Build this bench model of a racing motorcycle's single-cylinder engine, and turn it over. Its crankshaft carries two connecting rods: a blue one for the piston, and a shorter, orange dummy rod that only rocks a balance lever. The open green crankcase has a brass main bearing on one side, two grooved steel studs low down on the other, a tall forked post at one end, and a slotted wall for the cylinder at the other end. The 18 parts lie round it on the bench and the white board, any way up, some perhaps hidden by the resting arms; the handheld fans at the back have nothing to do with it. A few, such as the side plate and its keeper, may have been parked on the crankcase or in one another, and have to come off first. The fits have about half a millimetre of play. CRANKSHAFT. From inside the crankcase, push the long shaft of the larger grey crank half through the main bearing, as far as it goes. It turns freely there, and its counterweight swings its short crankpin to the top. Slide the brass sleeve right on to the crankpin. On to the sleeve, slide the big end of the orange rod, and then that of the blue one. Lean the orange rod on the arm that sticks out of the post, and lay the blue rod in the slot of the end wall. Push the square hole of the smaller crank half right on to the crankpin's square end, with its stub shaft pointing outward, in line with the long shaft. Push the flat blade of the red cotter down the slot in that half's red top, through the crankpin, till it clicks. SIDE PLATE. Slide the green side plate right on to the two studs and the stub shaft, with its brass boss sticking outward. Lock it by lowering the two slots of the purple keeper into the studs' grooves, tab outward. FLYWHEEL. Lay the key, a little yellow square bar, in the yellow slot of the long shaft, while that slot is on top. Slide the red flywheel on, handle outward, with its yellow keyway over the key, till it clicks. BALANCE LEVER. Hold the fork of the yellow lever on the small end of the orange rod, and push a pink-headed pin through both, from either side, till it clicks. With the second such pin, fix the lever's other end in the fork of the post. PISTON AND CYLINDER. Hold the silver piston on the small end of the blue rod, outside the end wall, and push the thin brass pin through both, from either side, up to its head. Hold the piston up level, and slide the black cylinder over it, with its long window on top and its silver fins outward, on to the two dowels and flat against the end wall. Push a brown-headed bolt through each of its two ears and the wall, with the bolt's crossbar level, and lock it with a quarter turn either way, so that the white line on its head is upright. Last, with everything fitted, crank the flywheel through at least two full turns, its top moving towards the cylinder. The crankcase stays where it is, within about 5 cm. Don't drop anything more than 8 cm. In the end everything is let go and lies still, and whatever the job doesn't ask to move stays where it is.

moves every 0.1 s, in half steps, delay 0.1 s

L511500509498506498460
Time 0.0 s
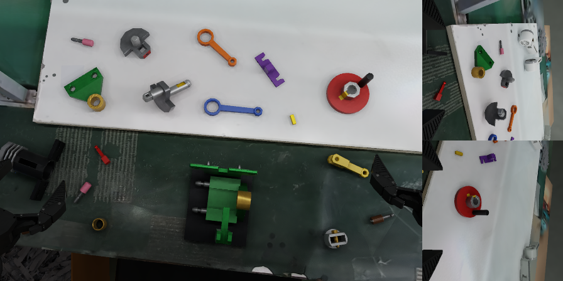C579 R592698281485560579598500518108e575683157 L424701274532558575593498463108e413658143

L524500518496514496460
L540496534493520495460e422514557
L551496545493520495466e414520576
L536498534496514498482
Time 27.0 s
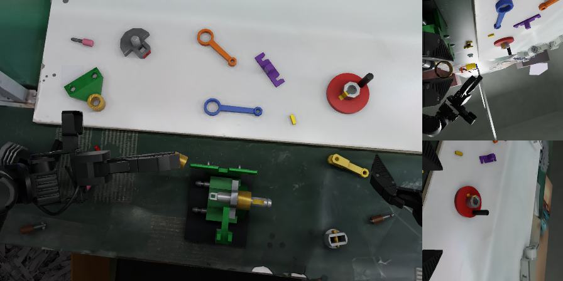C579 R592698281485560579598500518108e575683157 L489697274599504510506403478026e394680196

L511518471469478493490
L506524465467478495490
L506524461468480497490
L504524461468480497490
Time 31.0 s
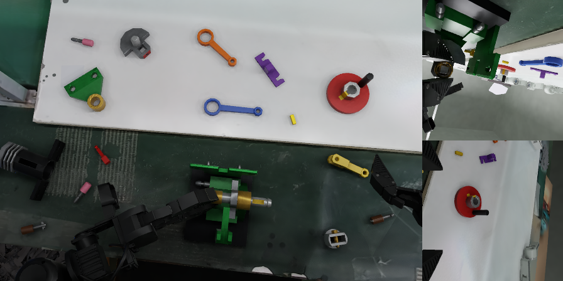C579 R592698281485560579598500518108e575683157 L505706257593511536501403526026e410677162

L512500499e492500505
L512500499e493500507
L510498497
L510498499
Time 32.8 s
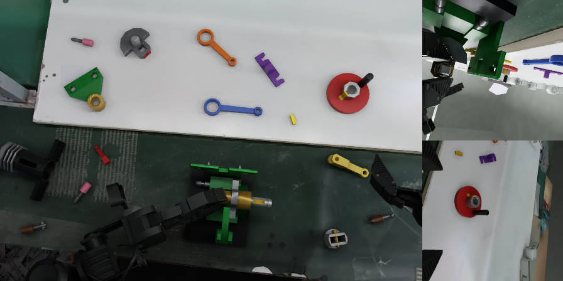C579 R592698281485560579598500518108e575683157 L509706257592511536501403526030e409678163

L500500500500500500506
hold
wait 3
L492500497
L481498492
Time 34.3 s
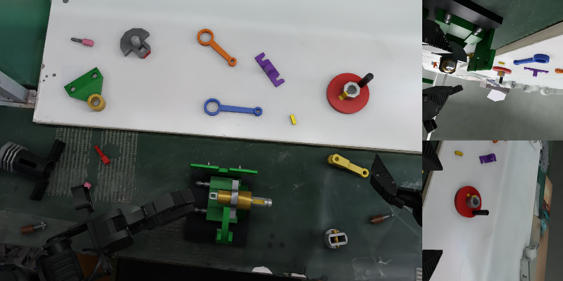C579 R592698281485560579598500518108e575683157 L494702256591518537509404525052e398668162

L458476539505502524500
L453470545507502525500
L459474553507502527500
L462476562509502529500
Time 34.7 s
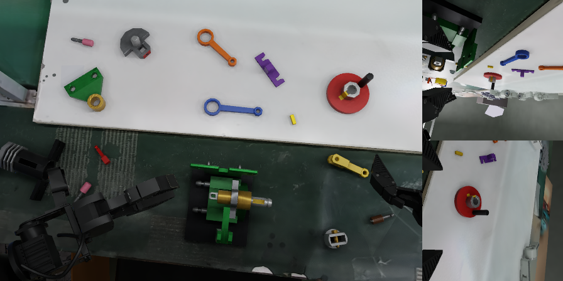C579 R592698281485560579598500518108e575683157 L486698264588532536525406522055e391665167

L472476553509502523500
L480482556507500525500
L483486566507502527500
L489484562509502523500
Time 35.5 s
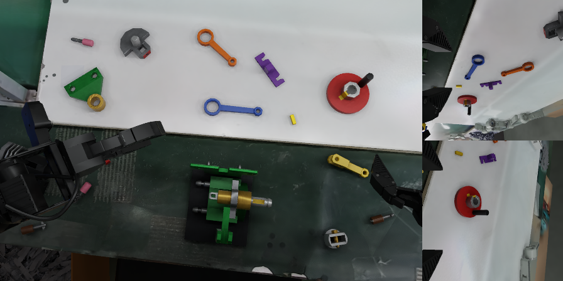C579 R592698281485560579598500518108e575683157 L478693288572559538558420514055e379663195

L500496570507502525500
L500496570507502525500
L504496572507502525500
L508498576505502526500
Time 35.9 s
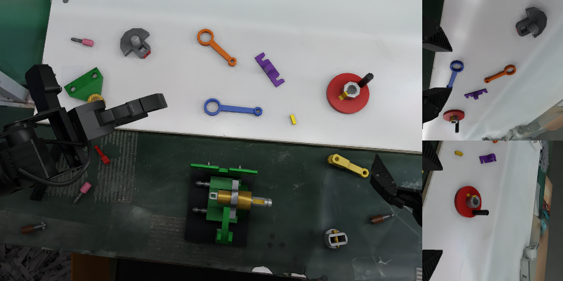C579 R592698281485560579598500518108e575683157 L477693302560569539572431511055e378660214

L510496571507502523500
L513498569507502525500
L514502573507502527500
L517500565506502521500
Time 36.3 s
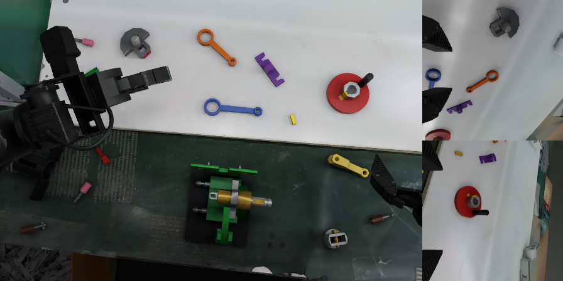C579 R592698281485560579598500518108e575683157 L479694315547578541584446508055e386664230

L519504562507502523500
L523512564505502530500
L523506550505502524500
L529510545505502524500
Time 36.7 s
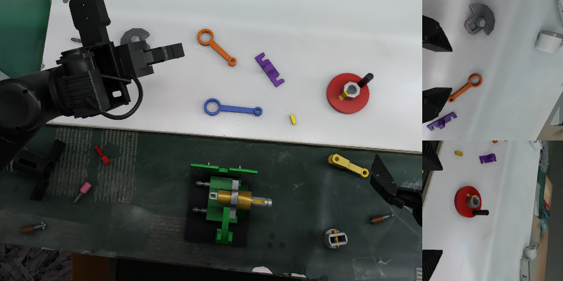C579 R592698281485560579598500518108e575683157 L482696328533584544592462505055e398666244

L537522548505502532500
L536516534504502522500e546480551
L541518526504502522500e543478546
L539526526505500526500
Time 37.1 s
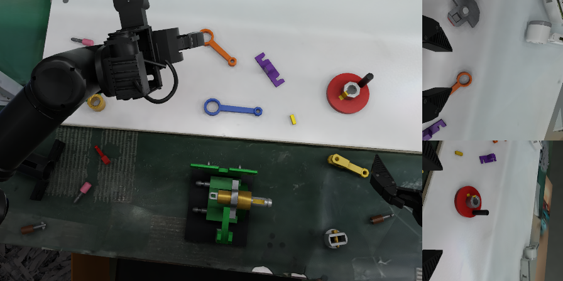C579 R592698281485560579598500518108e575683157 L489699336518587547598478503055e409664255

L554528518505504524500
L525516511503502514500
L513516511501500510500
L510522515501500508500e514480519
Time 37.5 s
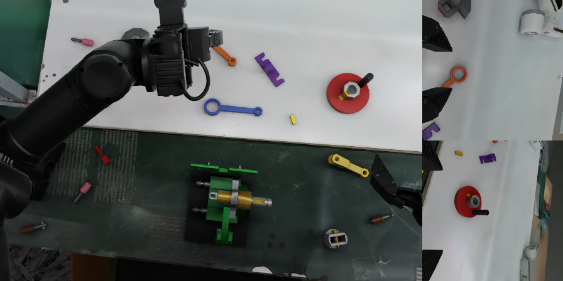C579 R592698281485560579598500518108e575683157 L496703339507587549600491501055e419663261

L517524512501500508500e514478521
L507518513501500508500
L509514509
L507510509500500504500
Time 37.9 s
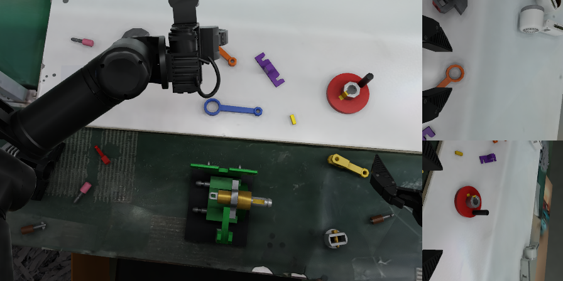C579 R592698281485560579598500518108e575683157 L498707341503587549600496501055e422660264

L507510507
L507510505502500504500
L505510506e501484510
L507510505500500504500e502480514
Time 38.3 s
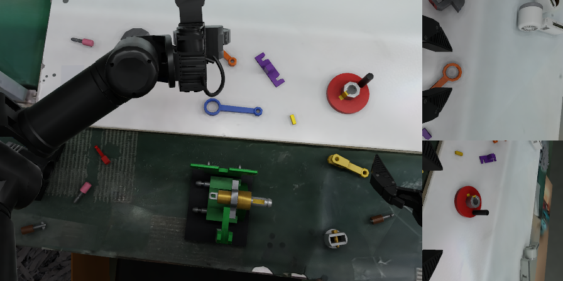C579 R592698281485560579598500518108e575683157 L500709342501587550600498501055e424660265

L499506508
L500502504
hold
hold
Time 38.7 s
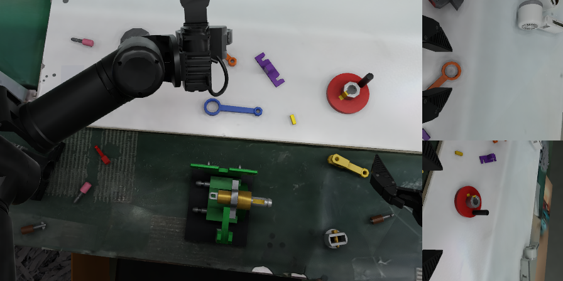C579 R592698281485560579598500518108e575683157 L500710343500586550600500501055e425657266

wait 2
L501522510
L502540520
L500544520
L499526510
L499520508
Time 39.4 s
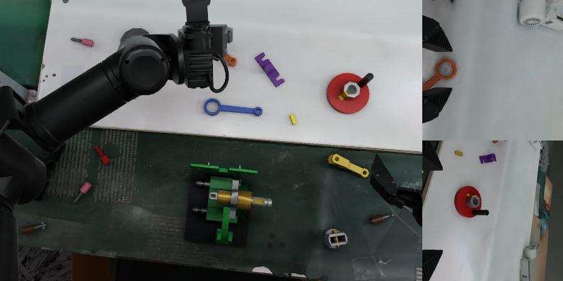C579 R592698281485560579598500518108e575683157 L501716347500586550600500501055e427658266

L499522510
L499524510
L499518508
L499514506
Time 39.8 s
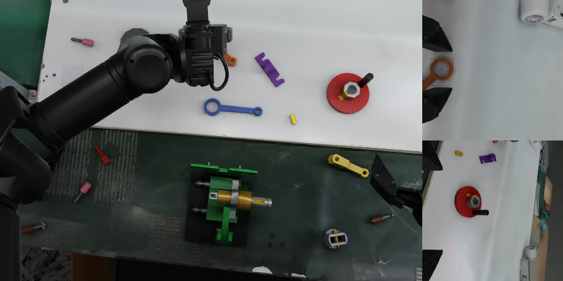C579 R592698281485560579598500518108e575683157 L501719349500586550600500501055e428658267

L498512504
L498510504
L501510506
L501512506
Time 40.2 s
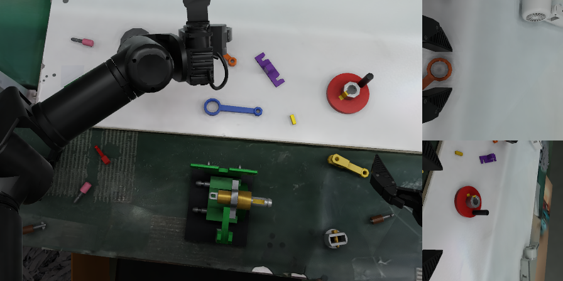C579 R592698281485560579598500518108e575683157 L501722350500586550600500501055e429659267

L500510504
L498504502500502500460
L498502500500502500460
L498500500500500500460
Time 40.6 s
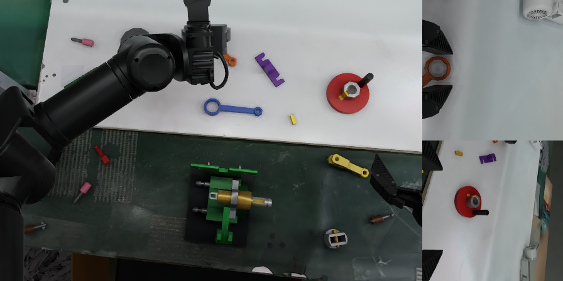C579 R592698281485560579598500518108e575683157 L501723350500587550600499501042e430659267

L498500500500500500463
L498500500500500500463
L498500500500500500463
hold
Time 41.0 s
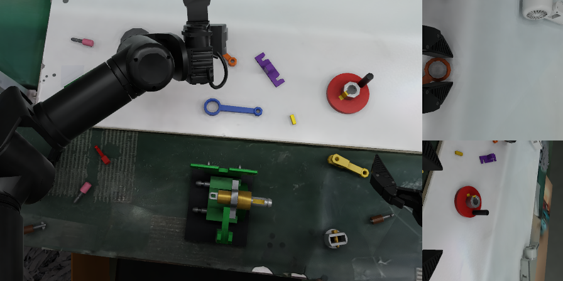C579 R592698281485560579598500518108e575683157 L501723351500586550600500501037e429658267

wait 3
L500482500
L500462498
L501440492499498490490
L500432482496496482490
L497434470493494475490
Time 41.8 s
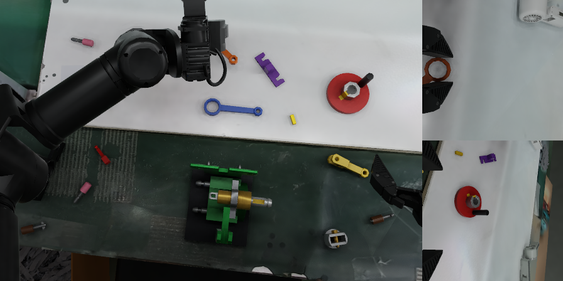C579 R592698281485560579598500518108e575683157 L501715349503587549600495501037e426657266

L500438460490494467490
L497446450488494465490
L494452446488492467490
L495464436491492469490
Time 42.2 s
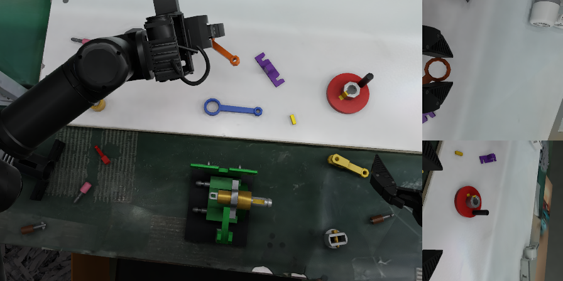C579 R592698281485560579598500518108e575683157 L500704340521588542596474507037e415659262

L494472430491494469490
L497484450494498479490
L497488452494496481490
L497488438491494475490
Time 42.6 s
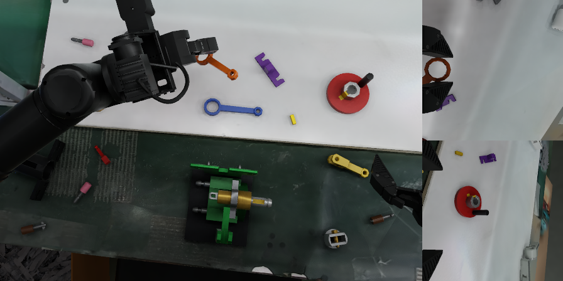C579 R592698281485560579598500518108e575683157 L499699329536585539589457512037e404662254

L496492442492496479490
L494496442492496479490
L495494434491494475490
L493500436492496479490
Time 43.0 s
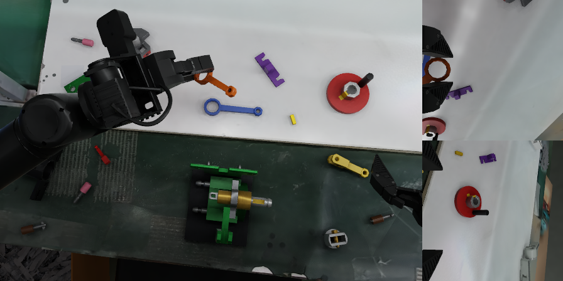C579 R592698281485560579598500518108e575683157 L498697317548580535580444518037e396664244

L497500434492496479490
L492498430491494477490
L493502434492496479490
L493504434492496479490
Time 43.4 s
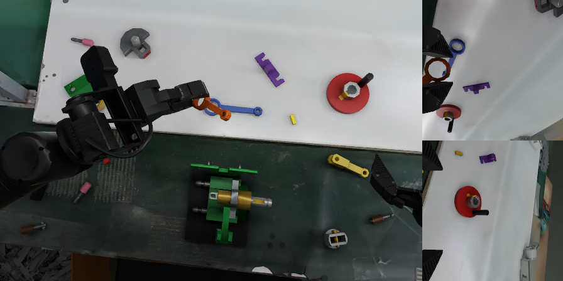C579 R592698281485560579598500518108e575683157 L497696304560573533570432524037e386663233

L492502428491494475490
L493504432492496479490e461476440
L493510432490496479490e464470444
L492510430489494475490
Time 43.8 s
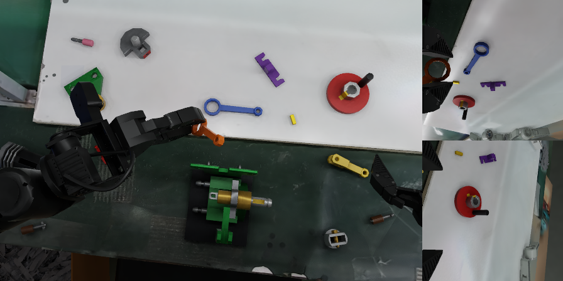C579 R592698281485560579598500518108e575683157 L496696291570564531557423530037e378657221

L492512441490496481490
L493514438490496479490
L491514435489494473490
L492520449490496483490
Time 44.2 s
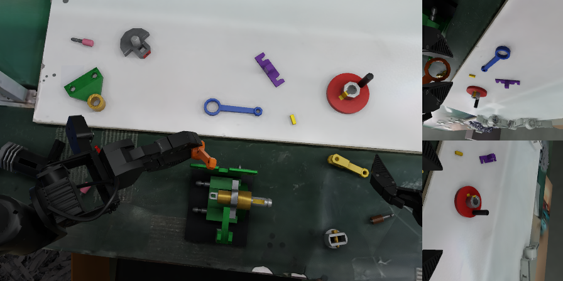C579 R592698281485560579598500518108e575683157 L495696279580552531541416536037e371647215

L493526452490496483490
L495522450489494473490
L492528459490496483490
L493532469490496485490
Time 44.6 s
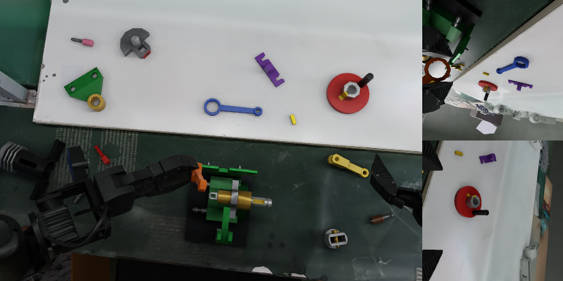C579 R592698281485560579598500518108e575683157 L495700269586540530526413542037e369639213

L495528472492496479490
L493532471490496481490
L502526480493496487490
L510518485495496490490e510542465
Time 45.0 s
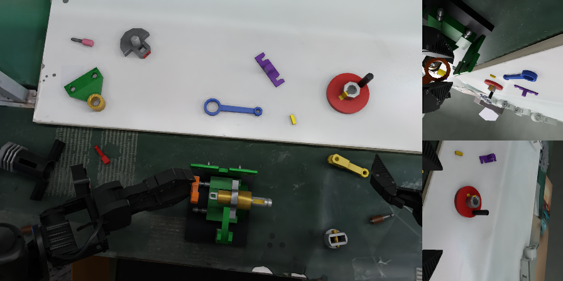C579 R592698281485560579598500518108e575683157 L494704264590530531513413547037e369642210

L513510489497498492490e511538469
L509510493497498494490
L508508495
L507508493498498496490
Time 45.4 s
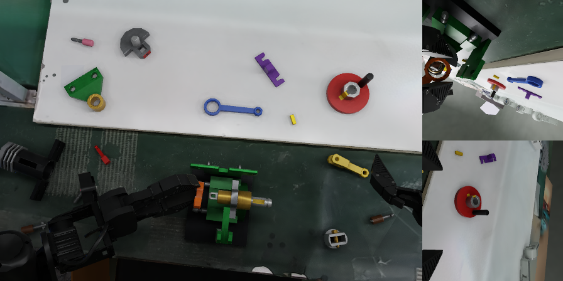C579 R592698281485560579598500518108e575683157 L497706262591526531508413549037e371649205

L508508495
L508508495498498496490
L508506495
L504504498
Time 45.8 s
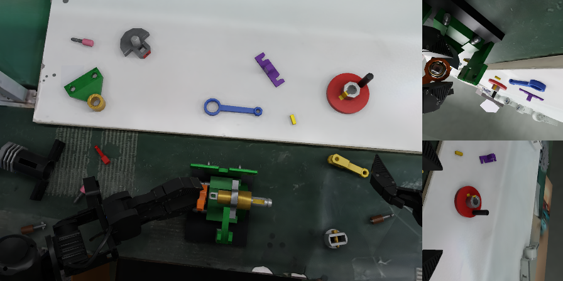C579 R592698281485560579598500518108e575683157 L498707260592524532506414550037e372651203

hold
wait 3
L500502502498502498490
L500502502494504499490
L504502502
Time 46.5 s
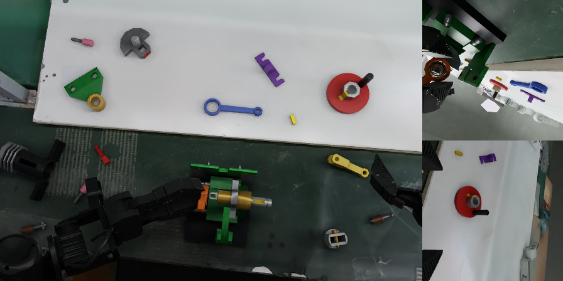C579 R592698281485560579598500518108e575683157 L499707260592524531505414551037e372652203

L508498499
L512498499
L508498499
L510498499
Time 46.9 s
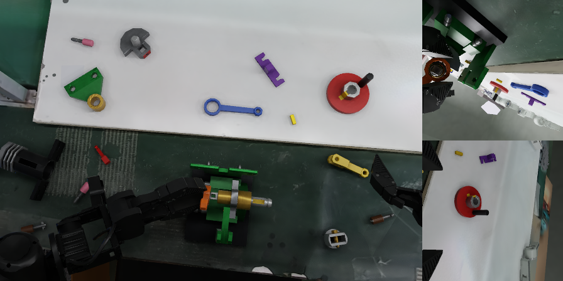C579 R592698281485560579598500518108e575683157 L500708260592525530506415552037e373654203

L512498499
L512498499
L508496499
L510498499
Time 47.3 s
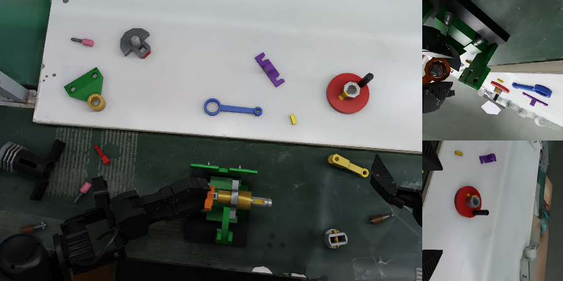C579 R592698281485560579598500518108e575683157 L502708260592525530506415552037e374656202

L512498497
L514496497
L510496499
L508496499
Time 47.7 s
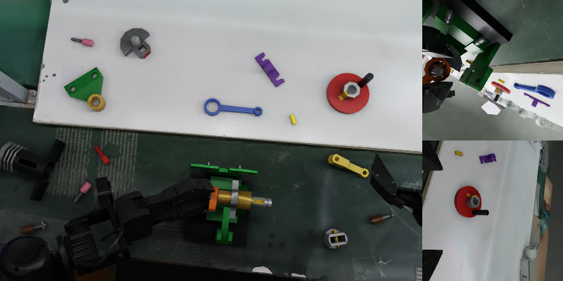C579 R592698281485560579598500518108e575683157 L504708260592525530506415552037e375658201

L510498499
L512500497
L512500497
L512500499
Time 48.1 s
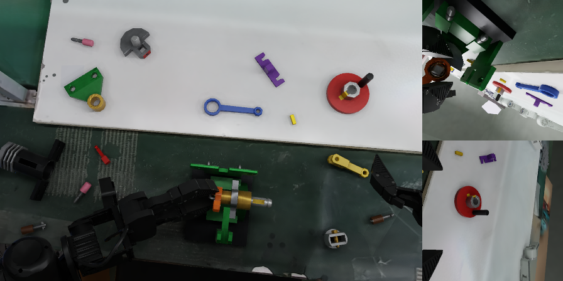C579 R592698281485560579598500518108e575683157 L506707259592524530506415552037e376660200

L508500499
L508500499
L510500499
L512500499
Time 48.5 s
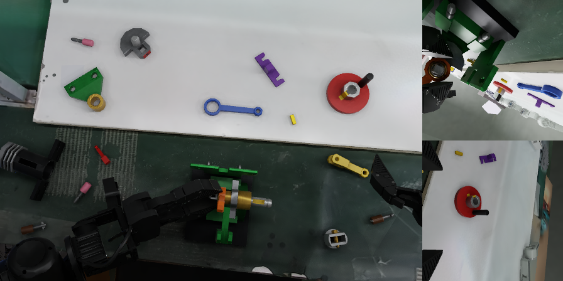C579 R592698281485560579598500518108e575683157 L507707259592524530506415552037e377662199

L510500499
L510500499
L510500499
L512500497
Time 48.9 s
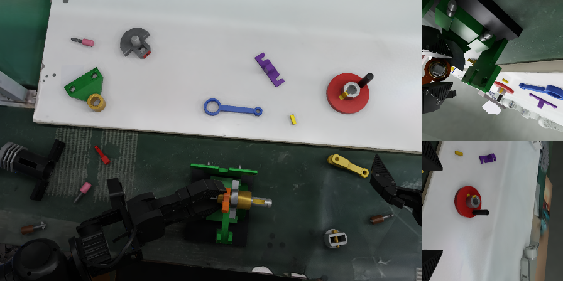C579 R592698281485560579598500518108e575683157 L509707259592524530506415552037e379664199

L506500499
L500500500
hold
hold
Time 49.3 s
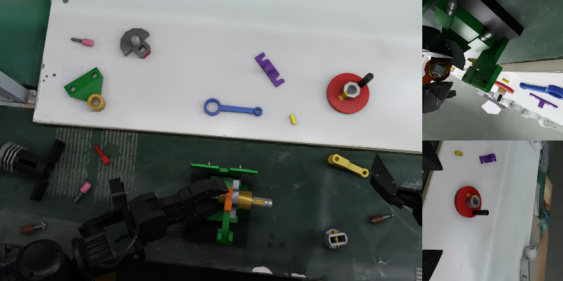C579 R592698281485560579598500518108e575683157 L510707259592524530505415552037e379665198

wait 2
L500500500504500500490
L500500500508500499490
L502498500512500499490
L502500500512500499490
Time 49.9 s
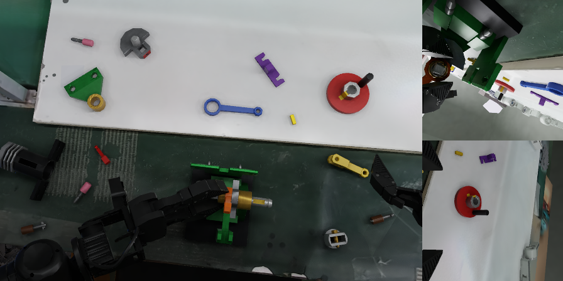C579 R592698281485560579598500518108e575683157 L510707259592523530506413549037e379664198

L500500500506498499490
hold
hold
hold
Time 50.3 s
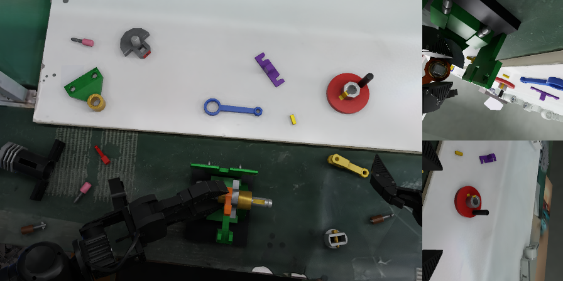C579 R592698281485560579598500518108e575683157 L510707259592522532505411546037e380665198

hold
L502500500502500498516
L502500500500500500516
L500500498500500500514
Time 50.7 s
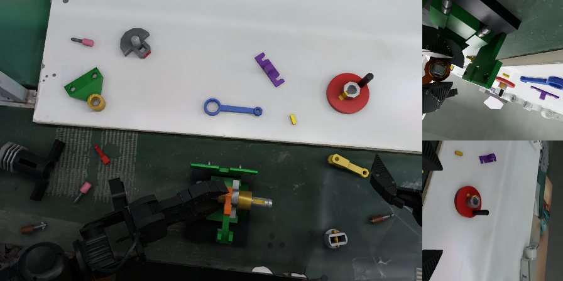C579 R592698281485560579598500518108e575683157 L510707259592521532505411545042e380665198

L500498500500500500506
hold
hold
hold
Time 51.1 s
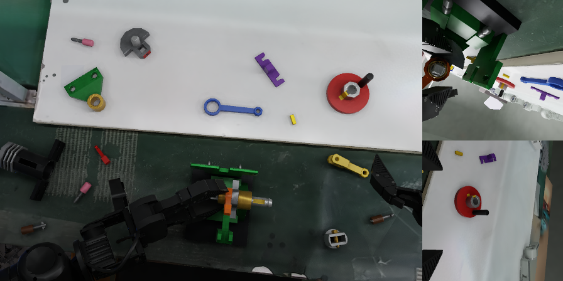C579 R592698281485560579598500518108e575683157 L510707259592522532505411546051e379665198

hold
L492498497
L481496494
L473492489
L468490487
L462490486
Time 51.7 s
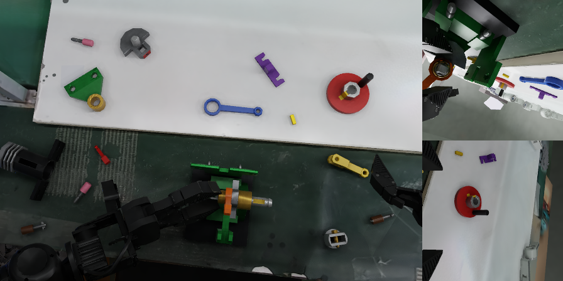C579 R592698281485560579598500518108e575683157 L506706258592522532505411545051e376660199

L456488487502502502500
L467482495511506509500
L480474504518510514500
L493464513524512520500
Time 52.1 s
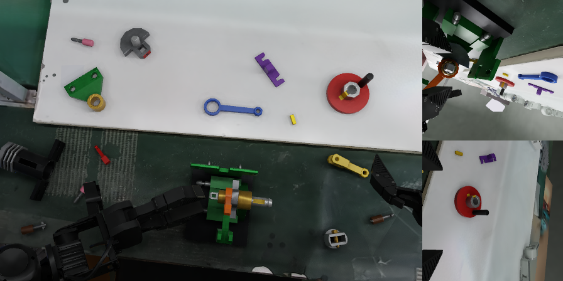C579 R592698281485560579598500518108e575683157 L499703256592524530510409541051e371648204

L498464518527514523500
L500464522528514521500
L501468526528514521500
L499474530529514523500
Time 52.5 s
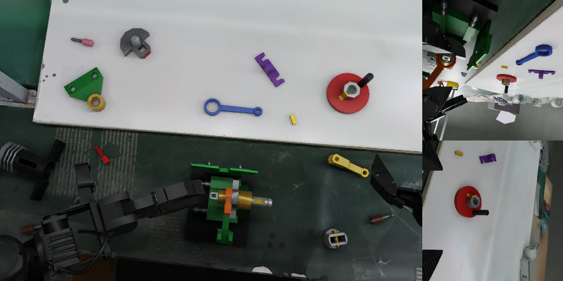C579 R592698281485560579598500518108e575683157 L498697260591533526528407522051e368639212

L498476536529516523500
L498482538529516523500
L497486545531514523500
L497490547528514521500
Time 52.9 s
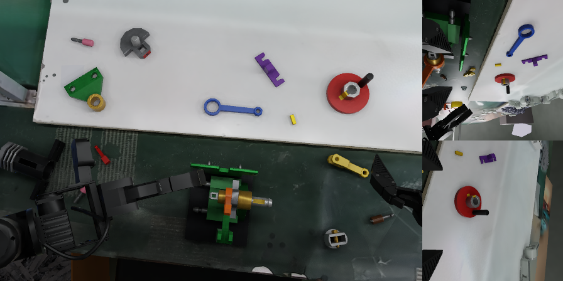C579 R592698281485560579598500518108e575683157 L498694266587544524545411500051e368636216

L497490549528514521500
L497492551528514521500
L497492551528514521500
L496494553530512521500
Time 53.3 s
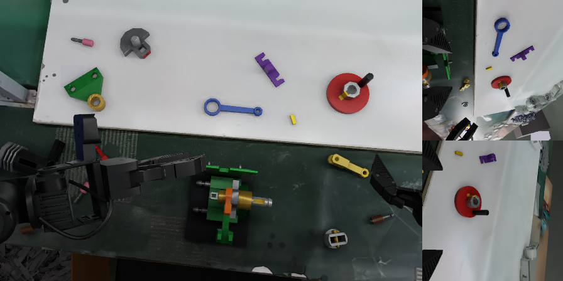C579 R592698281485560579598500518108e575683157 L497693274581553524558422477051e370643216

L498496553531512523500
L499500546529514523500e525546527
L499500546528516521500
L497504547526514521500
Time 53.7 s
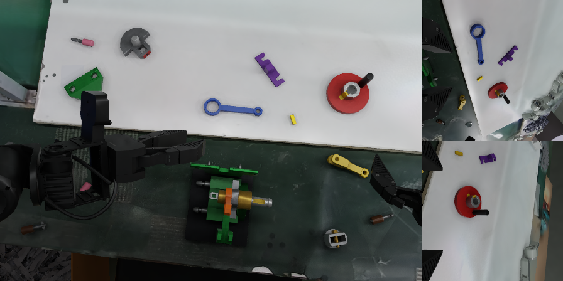C579 R592698281485560579598500518108e575683157 L496694283574561527566439456051e375651221

L497506547526514521500
L500510540528514521500
L500514536528514521500
L501522530527514523500
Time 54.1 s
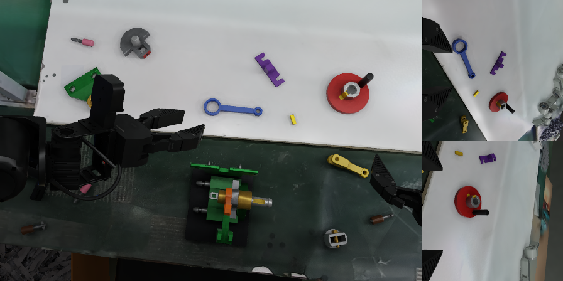C579 R592698281485560579598500518108e575683157 L495696292567566533569461439051e379656227

L501528528527516523500
L502534522526516521500
L504538516522514520500
L506526503513510513500
